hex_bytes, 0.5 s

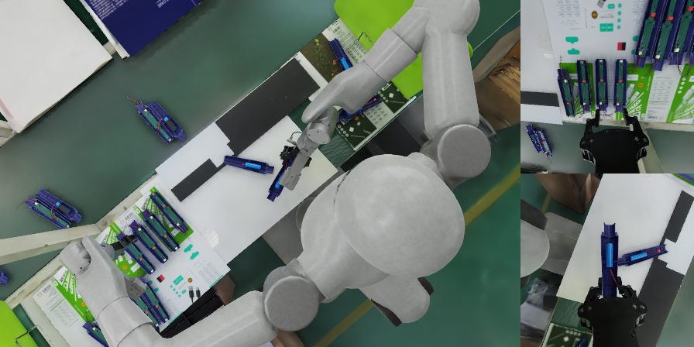R 94 1172 112, -24 92 -30, -90 -10 44, 31. L -399 1166 -138, 9 100 3, -71 9 -70, 49. Camera 1274, 0 100 7, 100 0 0

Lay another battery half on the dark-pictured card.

70D8256828DF6B439AFFF93157B81B8278837864A2
